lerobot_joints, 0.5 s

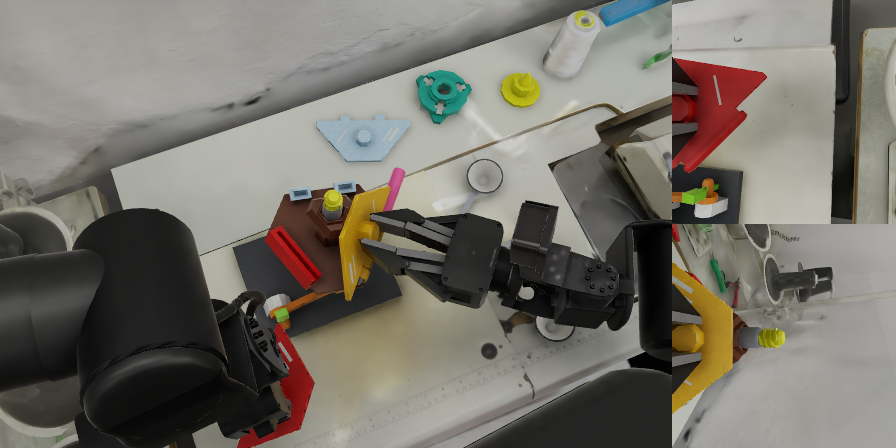R joints 14 -67 35 -137 -36 -6 -11, 320 -77 200, 67 72 -16, 73 -68 -1, 22. L joints 78 144 72 -134 -71 -68 -18, 220 89 148, -8 -14 -99, 100 2 -9, 22. Camera 148 47 799, 32 -14 -94, -39 -92 0
{"right_j1.pos": 13.8, "right_j2.pos": -66.7, "right_j3.pos": 34.8, "right_j4.pos": -136.5, "right_j5.pos": -36.2, "right_j6.pos": -5.6, "right_j7.pos": -10.7, "right_grip.pos": 20, "left_j1.pos": 77.6, "left_j2.pos": 144.2, "left_j3.pos": 71.8, "left_j4.pos": -133.8, "left_j5.pos": -71.1, "left_j6.pos": -67.7, "left_j7.pos": -18.0, "left_grip.pos": 21}

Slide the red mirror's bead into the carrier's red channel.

{"right_j1.pos": 13.8, "right_j2.pos": -66.7, "right_j3.pos": 34.8, "right_j4.pos": -136.5, "right_j5.pos": -36.2, "right_j6.pos": -5.6, "right_j7.pos": -10.7, "right_grip.pos": 0, "left_j1.pos": 78.2, "left_j2.pos": 123.7, "left_j3.pos": 79.5, "left_j4.pos": -133.6, "left_j5.pos": -60.5, "left_j6.pos": -52.9, "left_j7.pos": -11.5, "left_grip.pos": 0}
